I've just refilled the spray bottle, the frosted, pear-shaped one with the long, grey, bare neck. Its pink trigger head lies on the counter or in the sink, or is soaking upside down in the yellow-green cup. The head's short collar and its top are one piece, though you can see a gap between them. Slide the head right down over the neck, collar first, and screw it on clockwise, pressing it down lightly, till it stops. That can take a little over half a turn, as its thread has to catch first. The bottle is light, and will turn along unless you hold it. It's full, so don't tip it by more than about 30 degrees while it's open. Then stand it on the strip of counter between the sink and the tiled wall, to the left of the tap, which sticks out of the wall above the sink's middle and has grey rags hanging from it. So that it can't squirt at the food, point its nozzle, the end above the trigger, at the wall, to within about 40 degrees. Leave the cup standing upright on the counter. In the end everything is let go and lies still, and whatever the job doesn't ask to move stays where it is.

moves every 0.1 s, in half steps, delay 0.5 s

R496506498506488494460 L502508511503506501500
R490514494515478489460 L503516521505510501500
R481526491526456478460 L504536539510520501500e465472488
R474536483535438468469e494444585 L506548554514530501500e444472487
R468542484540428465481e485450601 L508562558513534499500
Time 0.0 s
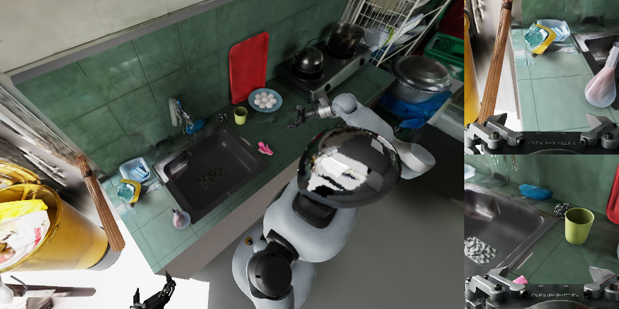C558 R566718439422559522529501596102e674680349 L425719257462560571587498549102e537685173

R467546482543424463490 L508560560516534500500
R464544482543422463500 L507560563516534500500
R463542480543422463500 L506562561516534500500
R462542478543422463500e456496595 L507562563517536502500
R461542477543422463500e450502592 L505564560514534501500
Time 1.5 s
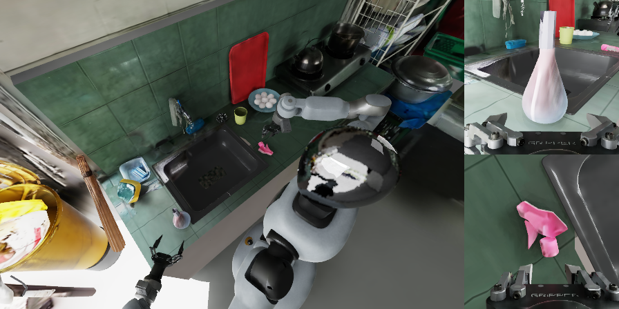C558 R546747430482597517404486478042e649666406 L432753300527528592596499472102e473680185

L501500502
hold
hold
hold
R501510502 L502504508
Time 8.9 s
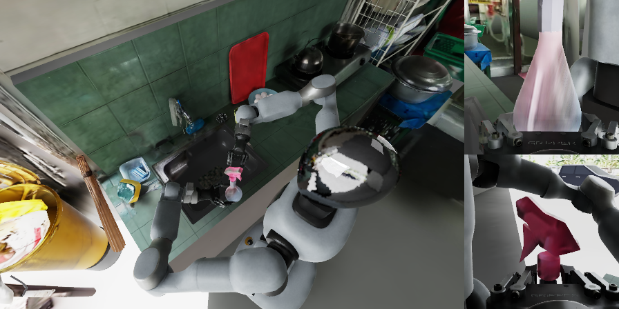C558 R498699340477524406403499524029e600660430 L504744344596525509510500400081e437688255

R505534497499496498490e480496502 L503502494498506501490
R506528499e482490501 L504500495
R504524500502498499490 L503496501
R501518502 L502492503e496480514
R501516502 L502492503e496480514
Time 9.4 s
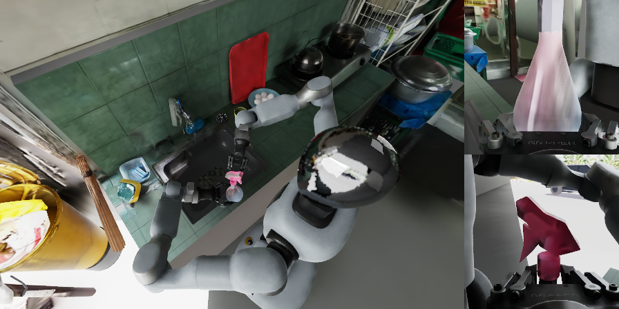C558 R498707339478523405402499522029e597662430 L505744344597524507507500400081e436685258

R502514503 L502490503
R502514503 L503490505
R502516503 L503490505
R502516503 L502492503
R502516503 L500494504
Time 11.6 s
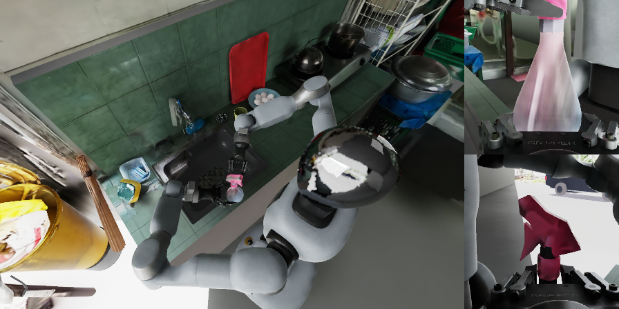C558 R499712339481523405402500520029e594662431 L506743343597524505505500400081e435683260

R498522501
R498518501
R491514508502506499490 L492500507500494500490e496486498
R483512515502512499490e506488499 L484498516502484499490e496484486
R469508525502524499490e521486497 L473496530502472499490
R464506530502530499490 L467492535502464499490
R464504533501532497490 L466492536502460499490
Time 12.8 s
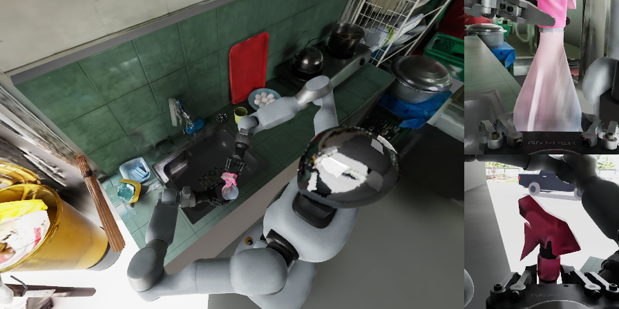C558 R492716343464523410407499537029e598661430 L499745349593524526527499404081e435680252

R466500529499532498490 L468492533502462499490
R464500530500532500490 L468492533502460499490
R468500528500530500490 L469494530502462499490
R467500526499530498490 L470496527502462499490
R467500526499532498490 L468496528500462500490
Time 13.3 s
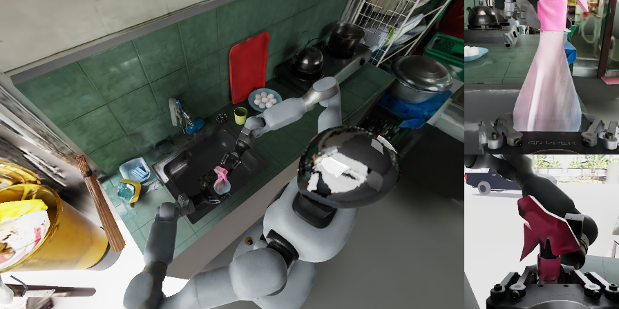C558 R482716351441523423420499561030e606662429 L488745358578525558560499420081e438680236

R470500527500532500490 L470496527500462500490e518514467
R476498519498524501490 L480494521501472502490e514518476
R484498512498516501490e490492503 L487494514502480499490
R490498506500508500490e490488503 L493494509502490499490
L504496502
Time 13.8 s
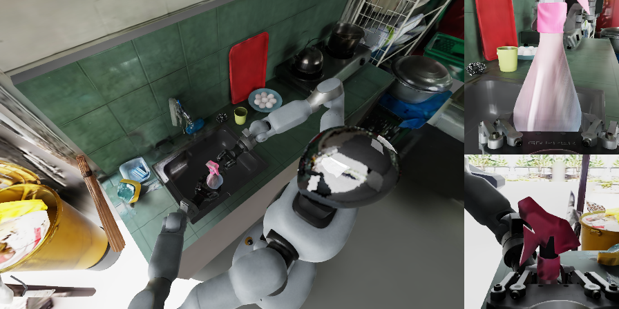C558 R472717359422524443441500581029e610663428 L478745366551524582585499447081e441680225

L504494502
L504494502
L504496502
L504496502
L504496502
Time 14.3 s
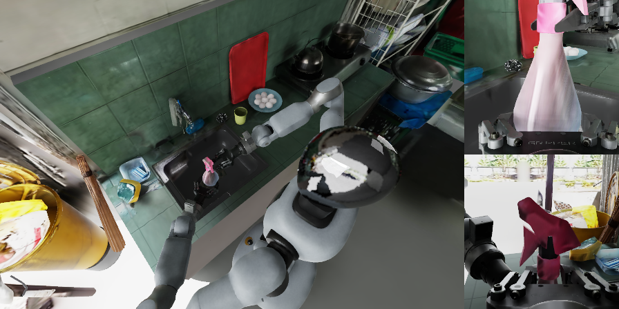C558 R467717363413524456455500589029e610662428 L472745370534524591594499465081e443682221

L504496502
L504496502
L504498502
L503498501
L503498501
L503498501
L503498501
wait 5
R500500500500500500518
R500500500500500500518
R500500500500500500515
R502500499500500500505 L483506498
L483508498
L487506498
L493502500
R511500491500492500500 L507502491500510500490
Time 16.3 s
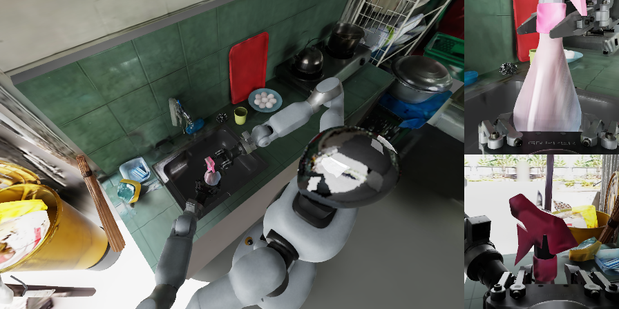C558 R467717363413524456455500589043e609662428 L475743371536523591593499463081e443682221

R521500485500482500500 L519502484500522500490
R531498482500472500500 L533500476500538500490
R540498477500464500500 L545500469500548500490
R542500473502460499500 L543502466502550499490
R544502472502460499500 L543504463502552499490e487524549
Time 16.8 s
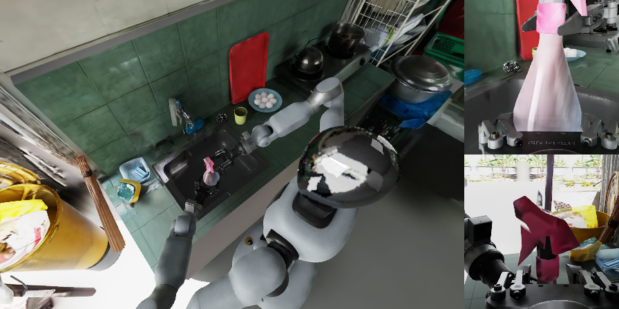C558 R468717363414524455454500589046e609662428 L474744370536524590593499463081e443682221

R545500469503460501500 L545506462500552500490e488530555
R545500469503460501500 L543504463500550500490
R545500467503460501500 L547504461500552500490
R545498467503460501500 L547502461500552500490
R535498473503468501500 L536502470499542498490
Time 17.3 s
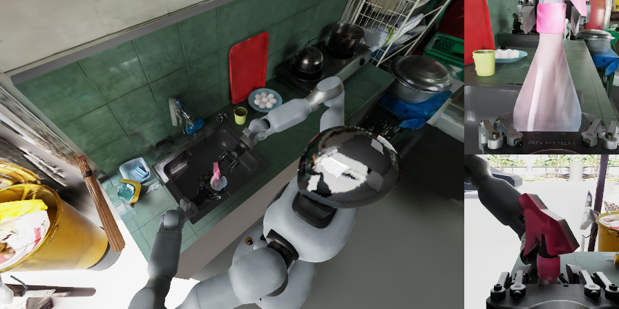C558 R479716354432524431429501570046e609661428 L486743361568522569571499430081e440683229

R523498480501476502500 L526504478499530498490
R511500491500488500500 L512504488500514500490
L503502498
hold
hold
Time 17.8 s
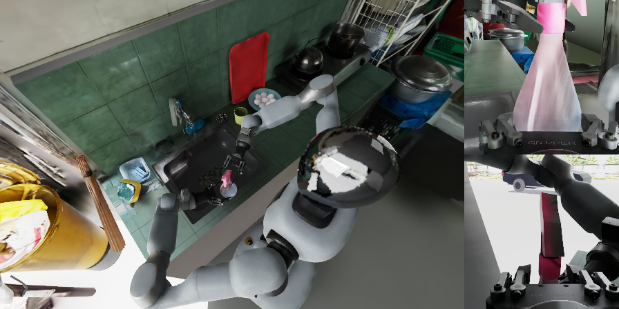C558 R492716345461525411408500540046e600659430 L499744350593522530531498405081e437688245

hold
hold
R499500498500500500460
R499500498500500500460
R500500500500500500466
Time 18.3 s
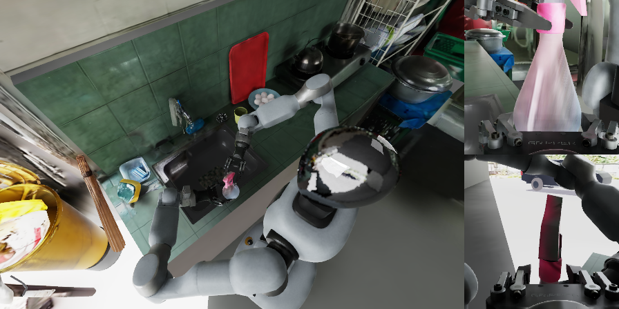C558 R494716343468525409406500533046e597659430 L501744348595521522523498403081e437689251

R500500500500500500472
R500500500500500500472
R500500500500500500472
hold
hold
hold
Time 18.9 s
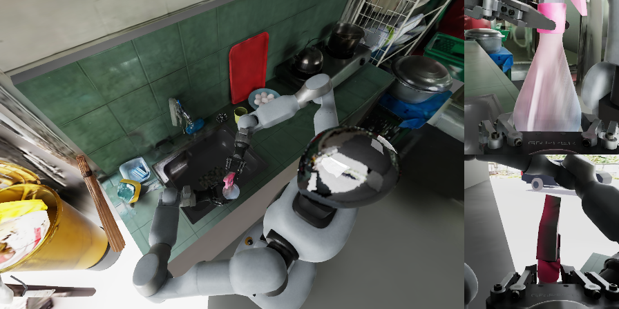C558 R494716343468525409405500533029e597659430 L501744348595521521522498402081e437689251

hold
L500500500500500500521
L500500500500500500521
L500500500500500500518
L500500500500500500506
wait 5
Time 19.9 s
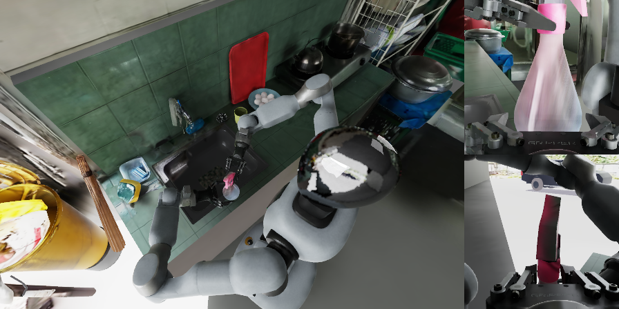C558 R494716343468525409406500533029e597659430 L501744348595521521522498402100e437689251

L485496495
L470494492
L437488488
L411482483
R485500511500508500490 L397478470499488503500
R472502523500518500490 L398478456499478503500
R446504546501534502490 L403480422498462504500
R427504561501546502490 L412480405496450505500
R419508571500552500490 L420474394498444504500
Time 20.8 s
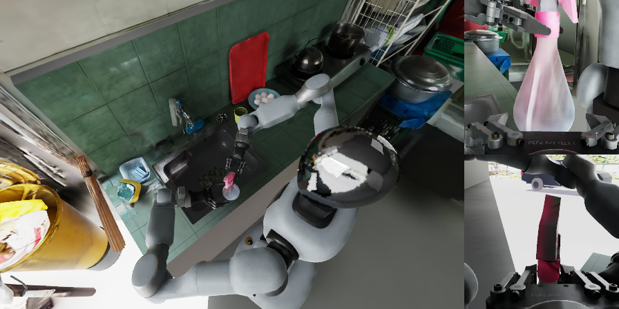C558 R494716343468525409406500533029e597659430 L494742346596520520521498402100e437687248

R417508572498554501490 L428468396499444503500e592472321
R417510572498556501490 L431470399499446503500e604474344
R416510570500556500490 L435472404499448503500
R415506568500554500490 L453478432499464503500
R415504564498552501490 L469486455501476502500
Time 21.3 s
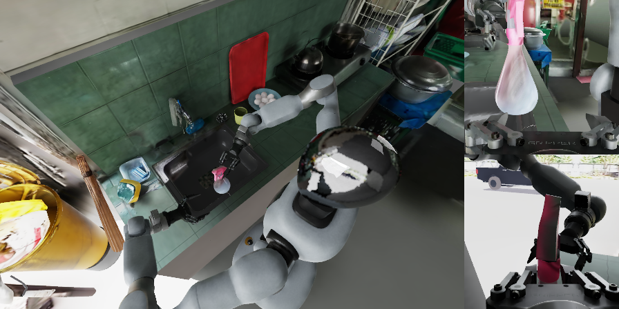C558 R480717354444526421418499558029e601659430 L467736329584524549551498414100e442674224

R415506564498552501490 L487492482502488499500
R414508562501552502490 L497500490
R411508561501552502490
R410508564500552500490
R409506567501554502490e370504488
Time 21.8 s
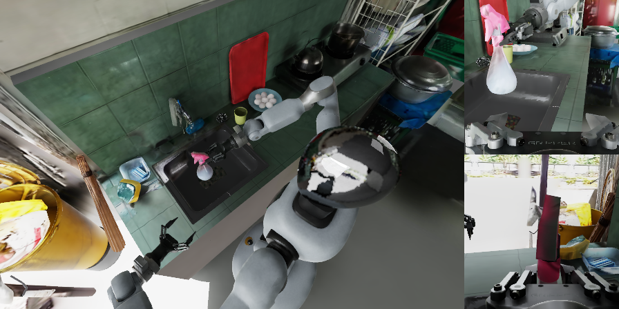C558 R456719375412525461459498591029e600662430 L450730307555526579582500443100e463666191

R408504565501554502490e358502474
R407508563503552501490
R405504572502554503490
R406506573501554502490
R406506573501554502490e357512417
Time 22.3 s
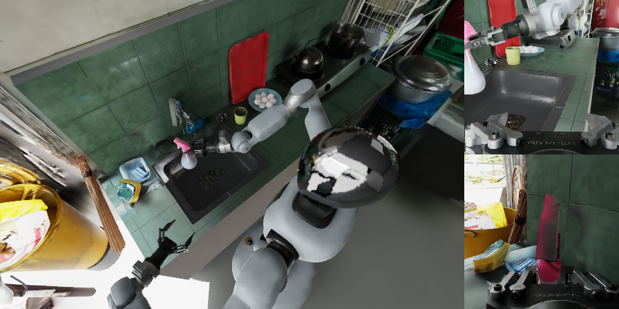C558 R433721396403524509509498600029e578666430 L449729306553526581584500445100e466665189

R418508569501546502490e380506417
R427508561504534502490
R453520555503522501490
R471530542503510501490
R486528527
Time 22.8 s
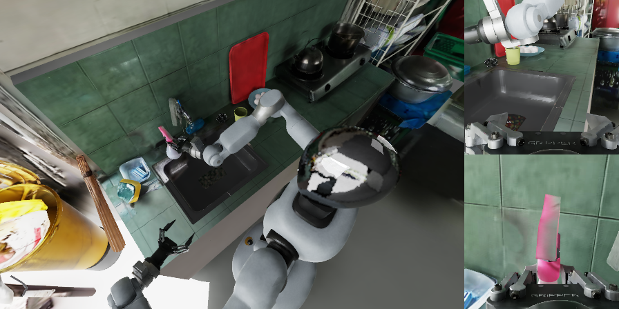C558 R411724414420524555556498583029e545671419 L449729306553526581584500446100e466665189

R492526518e487500486
R497516506e488490488
R498504504
R498498504
R498498501
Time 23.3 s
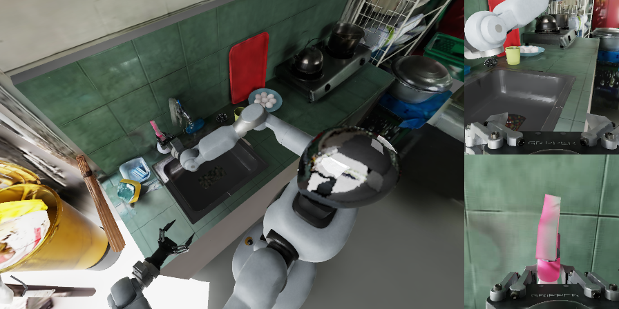C558 R398728426433523570572498569029e526675405 L449729306553526581584500446100e466665189

hold
hold
R500500500500500500518
R500500500500500500518
R500498500500500500515
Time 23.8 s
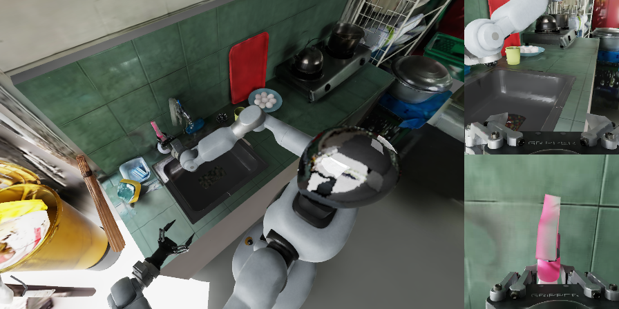C558 R397732428433522571572497569029e525675403 L449729306553526581584500446100e466665189

R500500500500500500505
hold
hold
hold
hold
hold
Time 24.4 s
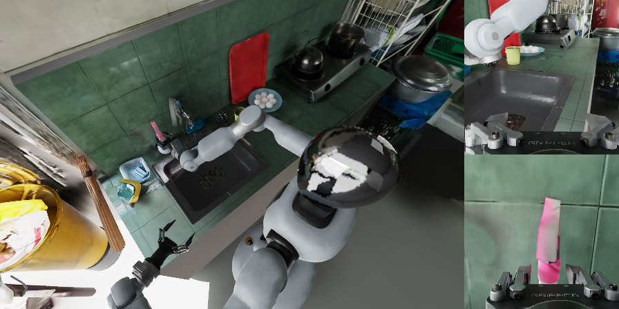C558 R397731428433522571572497569045e525675403 L449729306553526581584500446100e466665189

R506500494
R514500487
R524498474
R534496466
R545494450
R553490441e505466509
R558486436e503460505
R558482433
R544486449
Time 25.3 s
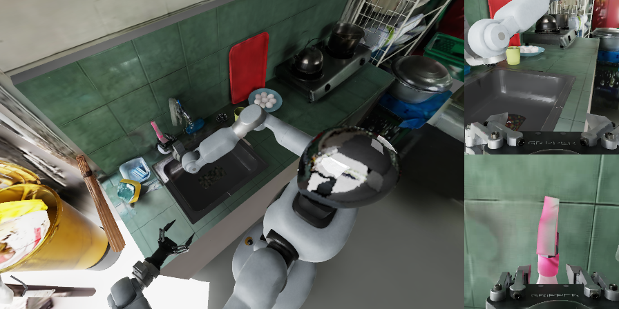C558 R401731424433522571573498569046e526674404 L449729306553526581584500446100e466665189

R530492464
R515494486
R505498497
R502496503
R502496503
